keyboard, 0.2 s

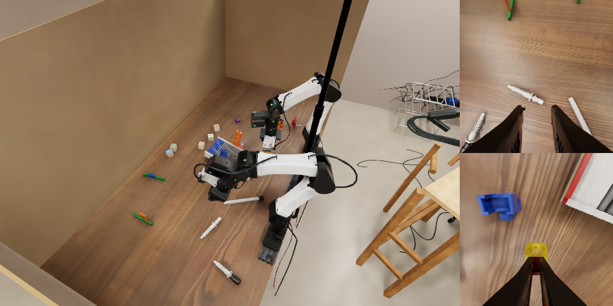R 200 959 978, 1 100 0, -99 1 17, 9. L -67 843 594, -48 86 15, 30 0 95, 28. Camera 1046, 0 72 70, 100 0 0

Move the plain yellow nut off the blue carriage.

R> a3 f11 w10 e1 x9
